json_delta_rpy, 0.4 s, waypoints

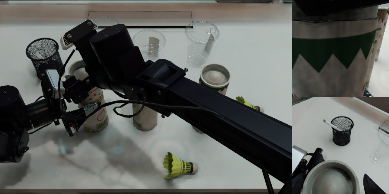R 431 152 213, 59 62 -51, 73 -69 0, 75. L 431 151 118, 47 -88 -4, -88 -47 -1, 65. Camera -4 9 702, 59 1 -81, 1 -100 -1

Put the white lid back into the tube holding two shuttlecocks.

{"right": {"position": {"x": -4.9, "y": -3.9, "z": 7.9}, "rotation": {"roll": -0.1, "pitch": 0.4, "yaw": 0.4}, "grip": 0.86}, "left": {"grip": 0.28}}
